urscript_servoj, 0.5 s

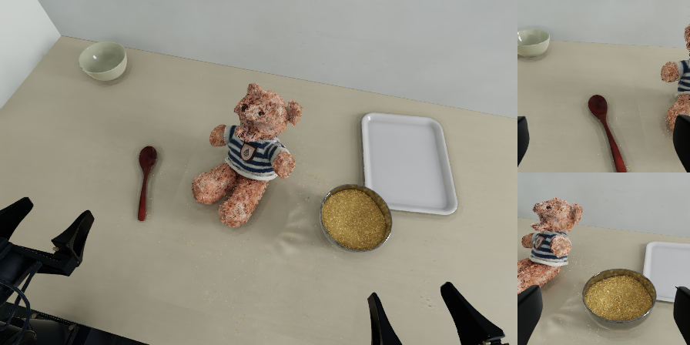R joints 26 11 -1 3 6 1, 184 -223 214, 90 37 -22, 37 -93 -7, 94. L joints -1 3 -1 5 21 -9, 181 297 193, 95 1 -32, 2 -100 4, 100. Camera 101 -42 628, 45 11 -88, 25 -97 0
servoj([0.4500, 0.1862, -0.0191, 0.0520, 0.1125, 0.0253]) # right
rq_move(14) # right
servoj([-0.0229, 0.0572, -0.0245, 0.0906, 0.3715, -0.1502]) # left
rq_move(0) # left

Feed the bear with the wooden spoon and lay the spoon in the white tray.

servoj([0.7291, 0.7289, -0.0653, 0.0383, -0.3055, 0.0920]) # right
rq_move(43) # right
servoj([0.0536, 0.0984, -0.0362, 0.0277, 0.3371, -0.3944]) # left
rq_move(17) # left
